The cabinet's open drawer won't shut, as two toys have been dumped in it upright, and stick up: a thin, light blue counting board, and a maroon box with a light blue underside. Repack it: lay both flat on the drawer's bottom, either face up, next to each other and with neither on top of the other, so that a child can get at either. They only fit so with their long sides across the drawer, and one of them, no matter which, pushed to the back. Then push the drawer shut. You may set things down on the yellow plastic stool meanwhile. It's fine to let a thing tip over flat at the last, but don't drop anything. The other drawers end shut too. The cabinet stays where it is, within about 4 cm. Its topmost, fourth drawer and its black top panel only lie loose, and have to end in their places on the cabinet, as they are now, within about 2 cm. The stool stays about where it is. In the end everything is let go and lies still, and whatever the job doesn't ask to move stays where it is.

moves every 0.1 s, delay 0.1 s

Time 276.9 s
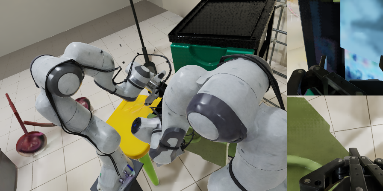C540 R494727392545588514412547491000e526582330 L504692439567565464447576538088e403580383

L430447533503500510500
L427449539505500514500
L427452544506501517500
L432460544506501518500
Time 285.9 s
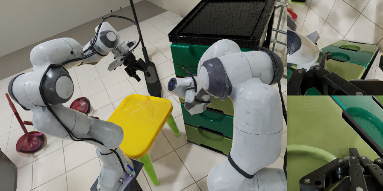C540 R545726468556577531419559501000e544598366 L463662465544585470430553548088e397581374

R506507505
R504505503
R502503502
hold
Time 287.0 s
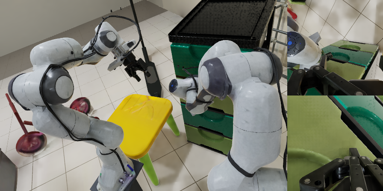C540 R546728469557576531419559501000e545599368 L463662465544585470430553548088e397581374

R501497500
R501497500
R497495496
R494494491
R485487476500500500540
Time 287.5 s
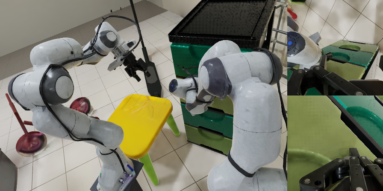C540 R546728469557576531419559502000e544599367 L463662465544585470430553548088e397581374

R475480462500500500540
R466470448499500500540
R462462436499500500540
R466461435498501500540
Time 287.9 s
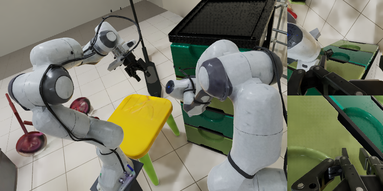C540 R539723463556576532419559502037e542595362 L463662465544585470430553548088e397581374

R472463438498501500540
R481472449498501500539
R487482458498501500527
R493492469497501500515
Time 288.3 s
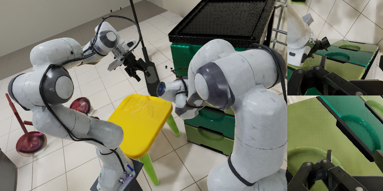C540 R532713453557575534420560503085e538588351 L463662465544585470430553548088e397581374

R495498475496501501500
R495501480496501501500
R495502482496501502500
R494502482496501502500
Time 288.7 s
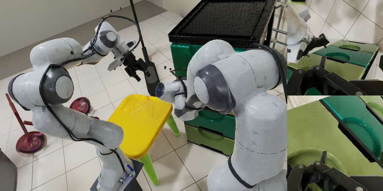C540 R532712451558575533420560503088e537587348 L463662465544585470430553548088e397581374

R494502482496501502500
R494501483496501501500
R494501483497500501500
R494501483497500501500
R494501483497500501500
R494501483497500501500
R494501483497500501500
R494501483497500501500
R494501483497500501500
R494500485497500501500
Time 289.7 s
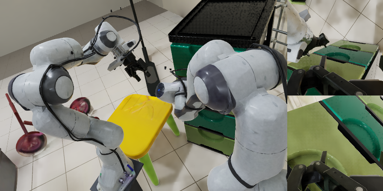C540 R532713449558575532420560503088e537586348 L463662465544585470430553548088e397581374

R496498489
R498497494
R500498498
hold
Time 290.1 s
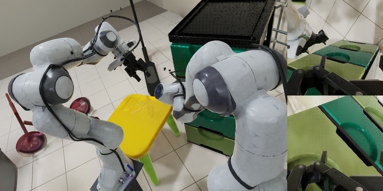C540 R531712447558575532420560502088e536586346 L463662465544585470430553548088e397581374

hold
hold
hold
hold
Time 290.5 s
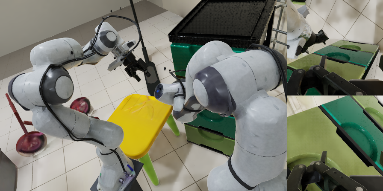C540 R531712446557576531420560502088e536586346 L463662465544585470430553548088e397581374

hold
hold
hold
hold
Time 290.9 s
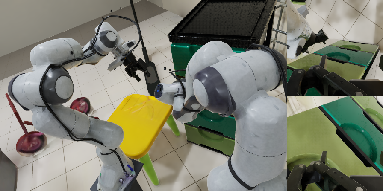C540 R531712446557576531420560501088e536586346 L463662465544585470430553548088e397581374

hold
hold
hold
hold
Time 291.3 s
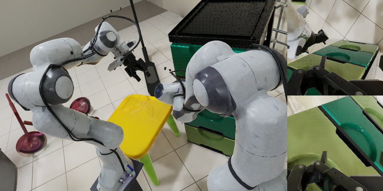C540 R530712447557576531420560501088e536586346 L463662465544585470430553548088e397581374

done
